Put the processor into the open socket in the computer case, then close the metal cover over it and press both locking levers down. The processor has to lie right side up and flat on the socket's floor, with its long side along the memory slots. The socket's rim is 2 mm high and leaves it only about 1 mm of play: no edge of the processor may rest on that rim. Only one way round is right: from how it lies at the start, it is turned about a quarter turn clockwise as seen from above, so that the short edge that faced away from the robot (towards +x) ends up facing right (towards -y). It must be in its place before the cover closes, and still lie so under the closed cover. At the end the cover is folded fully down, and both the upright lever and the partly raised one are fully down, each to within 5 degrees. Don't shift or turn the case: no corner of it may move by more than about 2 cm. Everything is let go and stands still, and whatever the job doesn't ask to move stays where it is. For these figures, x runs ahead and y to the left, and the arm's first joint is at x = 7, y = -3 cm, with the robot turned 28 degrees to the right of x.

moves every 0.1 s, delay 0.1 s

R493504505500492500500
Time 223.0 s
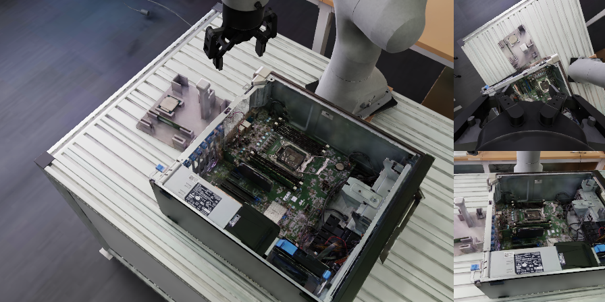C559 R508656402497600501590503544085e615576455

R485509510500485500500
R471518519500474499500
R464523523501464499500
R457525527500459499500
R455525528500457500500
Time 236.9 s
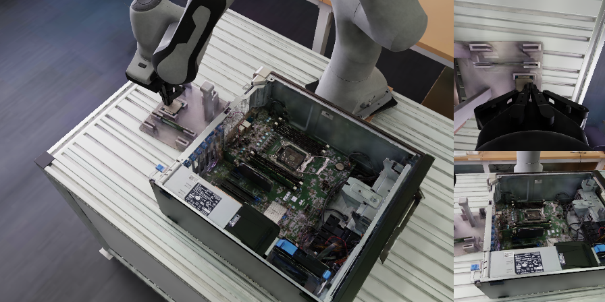C559 R460728433502600499415502552003e538582422

R507493497501500501540
R506495497502500501540
R504496498501501501535
R502497500500501500526
R499498502500500500517
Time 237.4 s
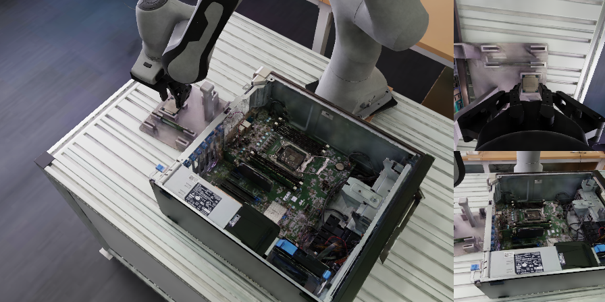C559 R464726431501600500415501552046e542580423

R499499502501500500508
R498499501
R499499500
hold
hold
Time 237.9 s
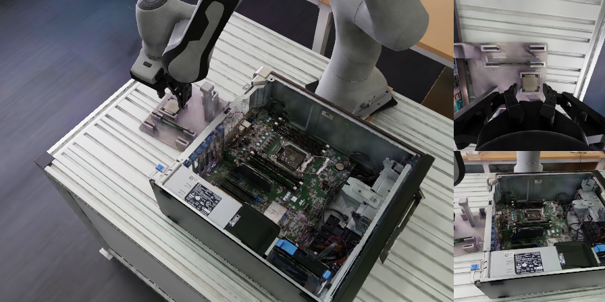C559 R464725431501600500415501553059e542580423

hold
R499504500
R499507500
R499509500
R499505500
R499504500
R498505499
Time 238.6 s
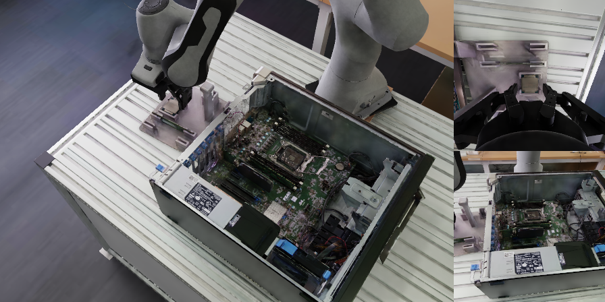C559 R464728432501600501415501553059e540581421

R498508499
R498506499
R499502500
hold
hold
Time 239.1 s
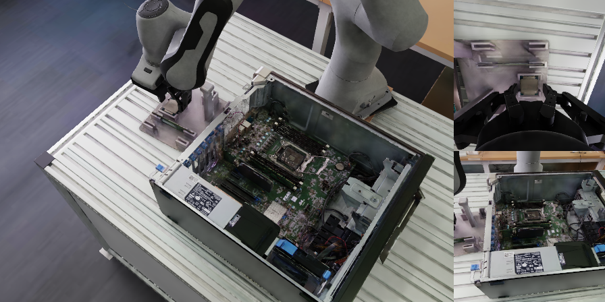C559 R463730432501600501415501553059e538582421

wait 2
R500500499499499500460
R500500500499499500460
R500500500500500500460
R500499500500500500460
R501500499500500500460
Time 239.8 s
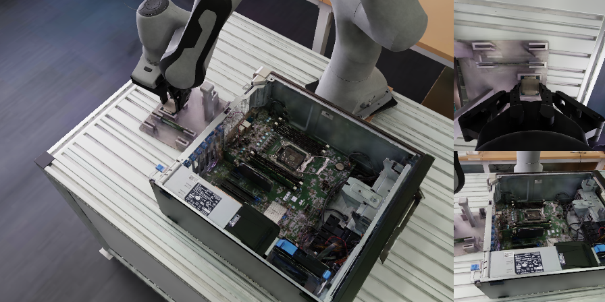C559 R463730432501600500415501552040e538582422

R500500500500500500460
R500500500500500500460
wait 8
R500493500
R500487500
R501477500500503500490
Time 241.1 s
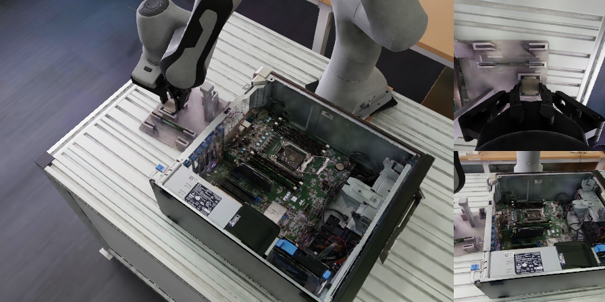C559 R463729432501600500415501552040e540581422

R502472500500506500490
R502460501500510500490
R502451500500512499490
R502444501500513499490
R502444501501514499490
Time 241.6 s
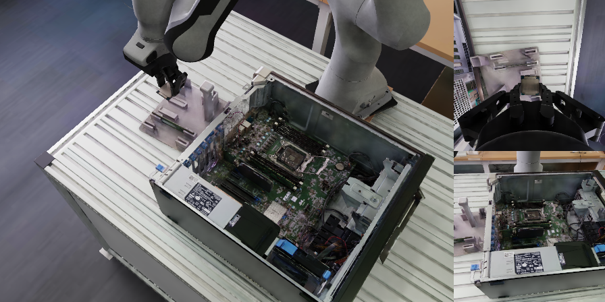C559 R463709431500600499424501565040e554573431

R507447498501516499490
R512448494501517499490
R526458484501520499490
R538469478501524499490
R547487472501523500490
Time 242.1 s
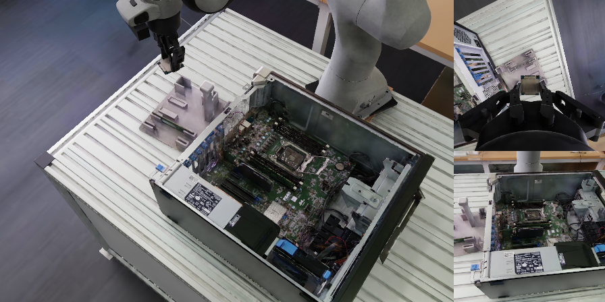C559 R470683427501600499451501587040e575568447

R548496472501521501490
R549501472501520500490
R548500471501520500490
R547499471500521500490
R548499471500521500490
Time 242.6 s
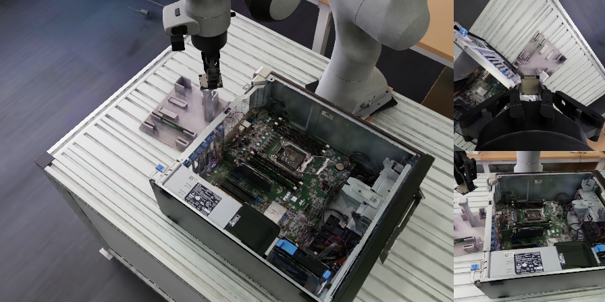C559 R495681411500600499490501599040e594570456

R549501471500520500490
R549501471501520500490
R547507473500520500490
R545512475500520500490
R540521480500518500490
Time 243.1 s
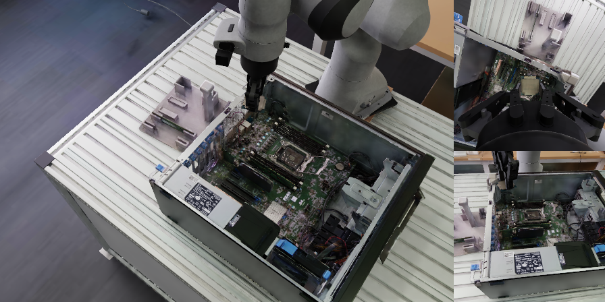C559 R520683396500600499528501596040e609575462

R537525483500516500490
R532530487500515500490
R529531487502514499490
R517520493500508501490
R513519493499507501490e610555393
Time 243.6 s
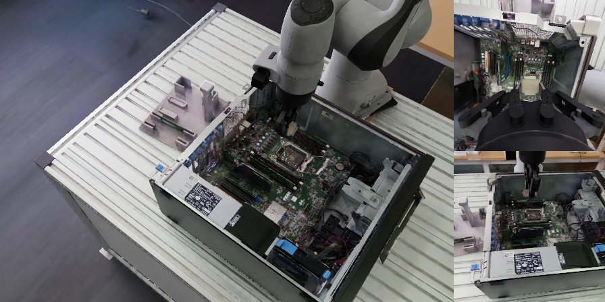C559 R537696388501600501553498585040e614578460

R514524497498510502490e635589388
R518539499499508502490e614590395
R517555497500506501490e576572405
R508559500500505501490e543549416
R502555503500503500490e518529431
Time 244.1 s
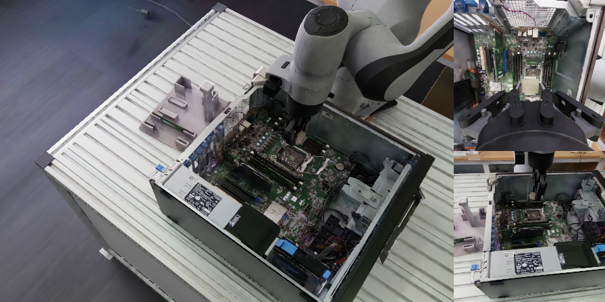C559 R542702386500600499559501580040e639590437

R500536502e506515456
R499514499
R501498494
R503500498
hold
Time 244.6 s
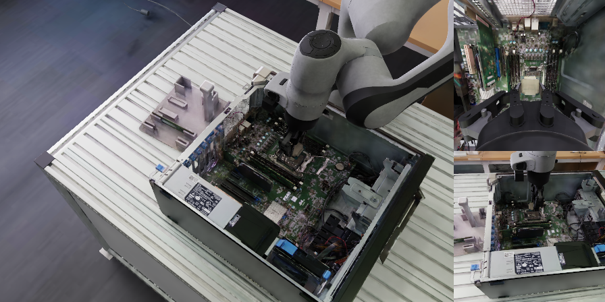C559 R542713386500600499561501579040e643597421

hold
hold
hold
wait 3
R500509500498500499490
R501518500497501499490
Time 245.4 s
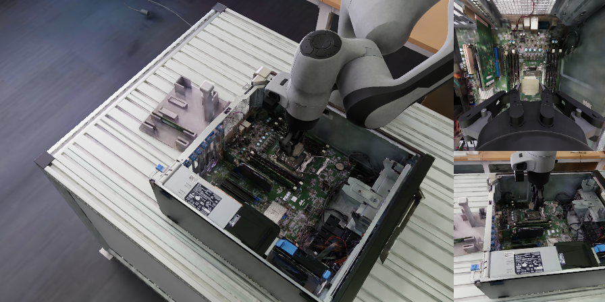C559 R543714386500600499561501579040e642596421

R501523501497501499490
R501521500497500499490
R501517499497500499490
R500515500497500499490
R499512501
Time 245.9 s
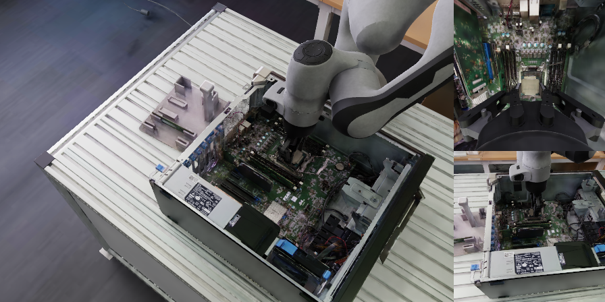C559 R544724387502600494562503579040e633590413

R500510500
R501508500
R502506500
R501503502
R500501505
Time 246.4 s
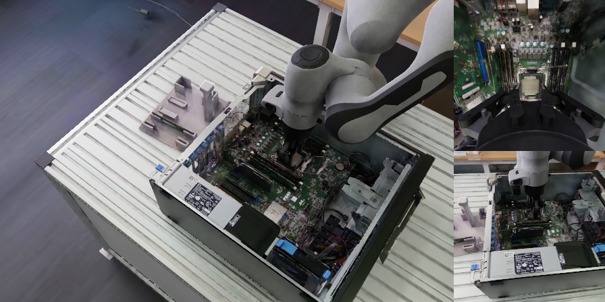C559 R544727387503600493562504579040e628589408

R501501508
R501501509
R501501507
R500501507501500501490
R500501506503500501490
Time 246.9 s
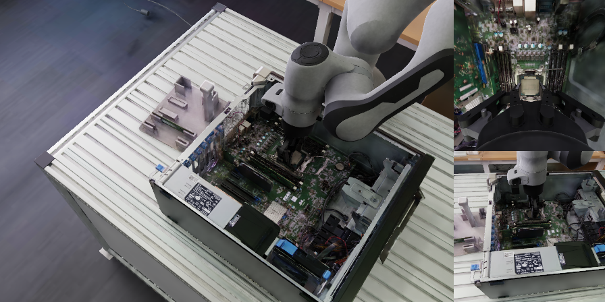C559 R544728389503600492561505579040e629589408

R500502505505500502490
R500503504506501502490
R500503503506501502490
R500502503504501501490
R500502503
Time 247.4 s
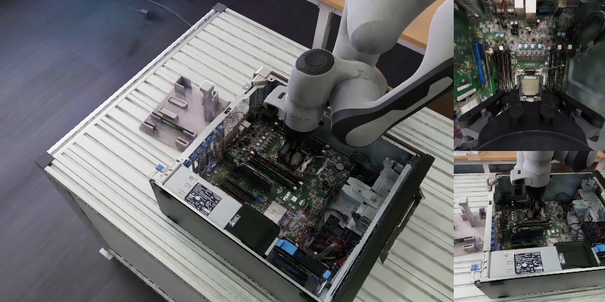C559 R544728389500600499561501579040e630590408

R500502504
R500502504
R500502504
R500502504
R500502504
R500502504
R500502504
R500502504
R500502504
R500502504
R500502504
R500501502
R500500501
R500500501500500500514
R500500501500500500507
R500500501500500500507
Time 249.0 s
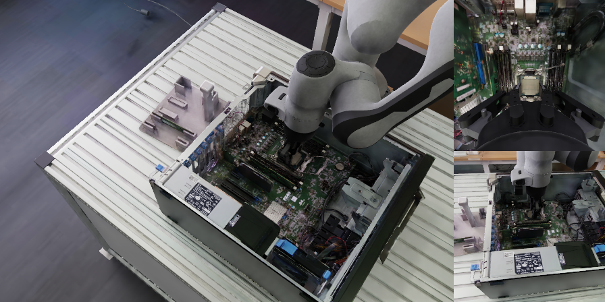C559 R544728389500600499561500579043e631590408

hold
hold
hold
hold
hold
hold
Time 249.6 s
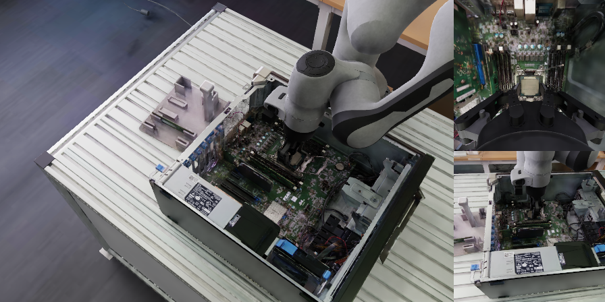C559 R544728389500600499562500579047e632591409

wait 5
R501495501
R502489501
R503479502501491499500
R504474502502482499500
R505470500503478498496
R507470499504474498500
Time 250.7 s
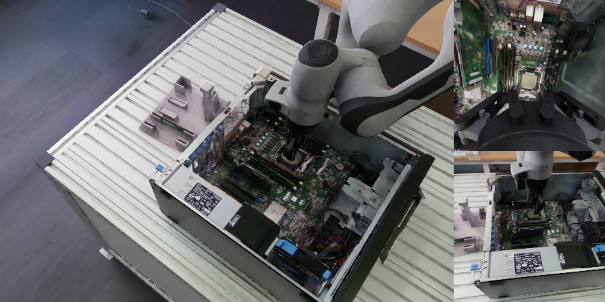C559 R545720389501600501546498589046e643599417

R513479492501466497494
R513490489498460498500
R514499488498457500494
R517501485498457501500
R520503483498457500495
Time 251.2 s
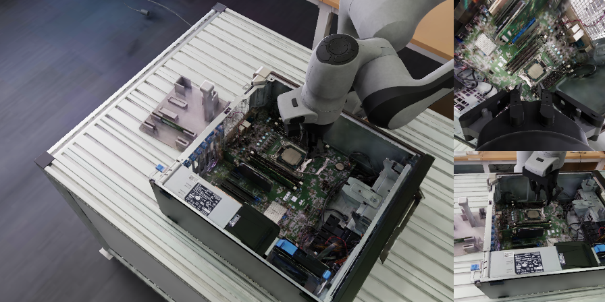C559 R552712383502600502476498597037e652608430

R518503483498457501500
R514503486498464500500
R512502488498471500500
R504502494499485500500
R499501498
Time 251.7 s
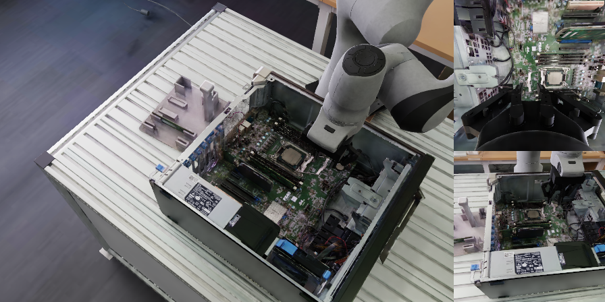C559 R561713376501600500421501561033e650604439

R498501501
hold
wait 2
R499508500
R499515500
R497515501
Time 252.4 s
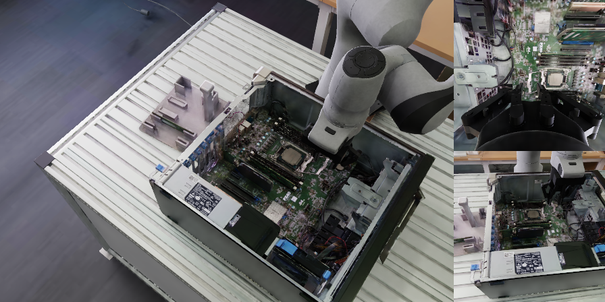C559 R561715376501600500420501561033e650603438

R493510503
R490498506500500500493
R488490508500500500493
R484485513500500500487
R481487516501500499492e506509491
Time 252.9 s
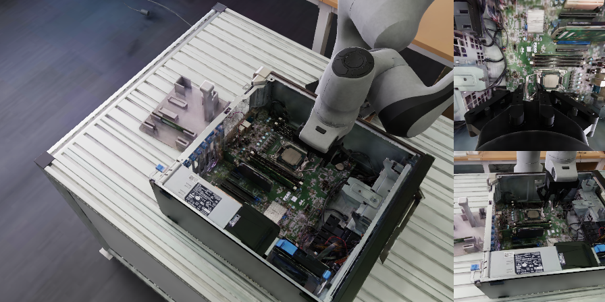C559 R556716379501600500421501561025e648601432

R478495518502500499494e501505477
R478501515
R479508514
R481513512e481486465
R487516509500500500507e477482470
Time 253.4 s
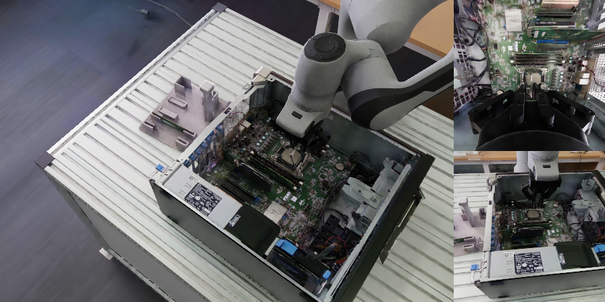C559 R545715388501600502421500561017e647603421

R490516505500500499507
R492515504499500500508
R492515503
R493510504
R493504504
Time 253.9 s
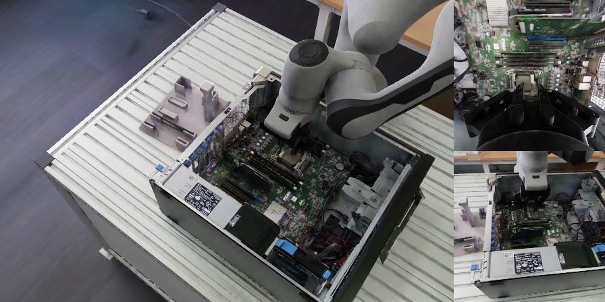C559 R541723391502600501421501561028e638597409

R495500502
hold
hold
hold
R499491499500500501492
R499481498499500501492
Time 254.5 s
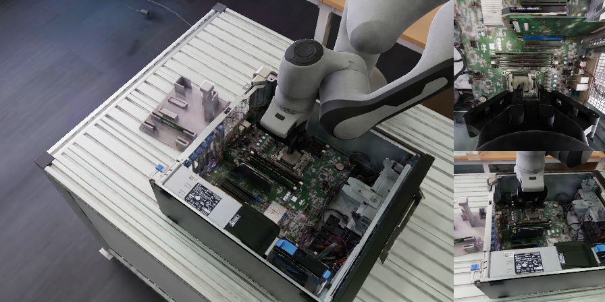C559 R539723392501600501421501561027e636597406

R496472492499500500481
R493471489500500500486
R485485482500500500484
R482500479500500499494
R485518490500500499495
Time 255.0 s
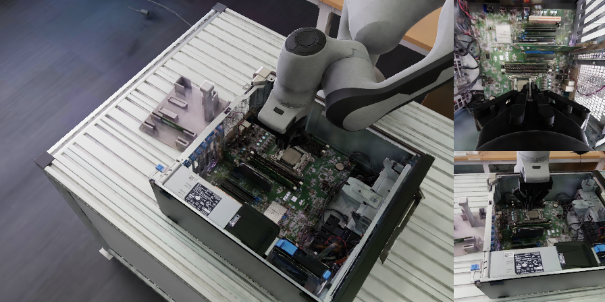C559 R535713386500600500421500561003e640599410

R487525500
R493527508
R494522506
R494515503
R495512503
